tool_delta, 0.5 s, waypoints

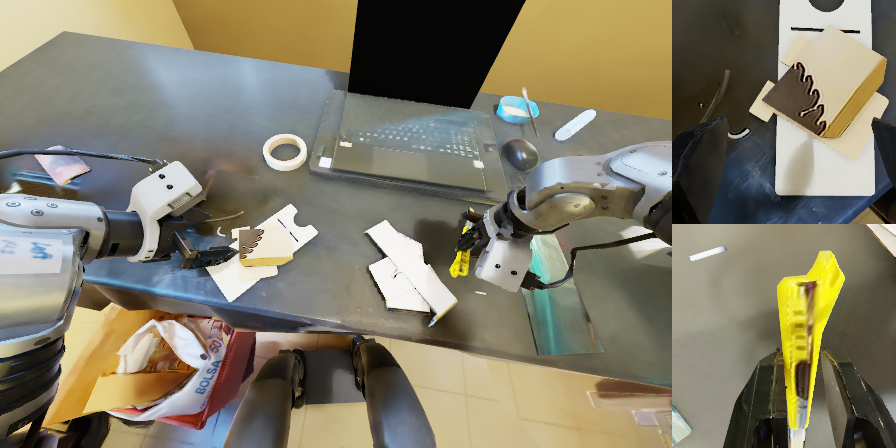R 253 351 128, -2 100 -4, -91 0 41, 20. L -167 309 134, 45 81 38, 70 -5 -72, 80. Camera 381, 4 89 45, 100 -5 0

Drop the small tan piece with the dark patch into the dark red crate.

R489495485500496502553 L508514525480482535500
